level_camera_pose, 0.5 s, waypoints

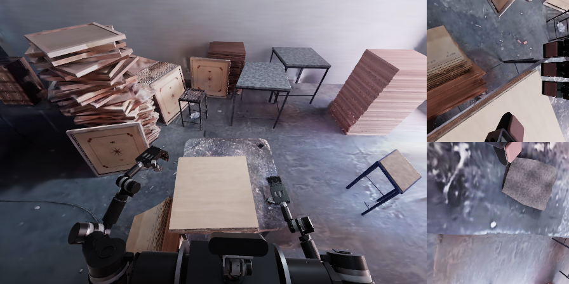R 484 1299 608, -66 57 49, 68 17 71, 117, tips -37 85 166, 67 209 226, 64 236 201, 63 256 169. L -372 1068 735, 92 39 5, 22 -41 -88, 80, tips -28 -96 160, -7 -179 186, -13 -203 163, -13 -221 132. Camera 1344, 1 74 67, 100 -1 0
R621825402434557549568517571117t500500500i500500500m500500500r500500500 L407767434592539505522459412080t500500500i500500500m500500500r500500500

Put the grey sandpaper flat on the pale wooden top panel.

R621828402434557548567517572106i473491494m473491494r474491495
